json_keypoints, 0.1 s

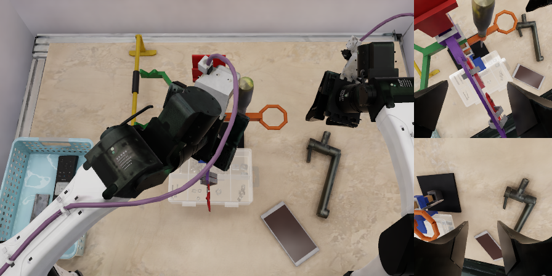R 389 -245 195, 43 26 -86, -9 -94 -33, 46. L 286 8 343, 65 -39 -65, -51 -86 1, 88. Camera -7 1 983, 40 2 -92, 0 -100 -2
{"right": {"points": [337.5, -276.3, 298.2, 392.6, -214.4, 205.3, 386.4, -276.3, 183.7]}, "left": {"points": [207.9, 55.2, 420.4, 258.9, -38.3, 343.0, 314.1, 54.8, 342.5]}}

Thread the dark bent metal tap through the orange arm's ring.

{"right": {"points": [376.0, -289.8, 239.9, 419.5, -256.7, 128.0, 397.7, -318.9, 120.8]}, "left": {"points": [207.8, 55.2, 420.1, 258.9, -38.5, 342.9, 314.1, 54.9, 342.3]}}
